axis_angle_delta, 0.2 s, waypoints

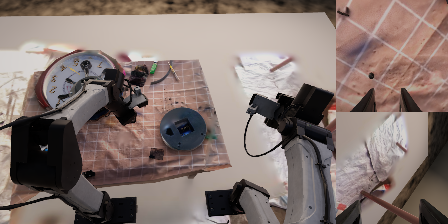R 273 -380 174, 66 -33 -67, 61 -29 74, 58. L 330 138 50, 8 -22 -97, -83 -56 6, 26. Camera 0 -1 702, 47 -1 -88, -7 -100 -2

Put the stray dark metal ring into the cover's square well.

right rotation: 0.45 0.88 0.16 0.1; gripper: 5.8
left position: 1.1 0.3 -0.1; rotation: 0.57 0.21 0.79 5.8; gripper: 2.6
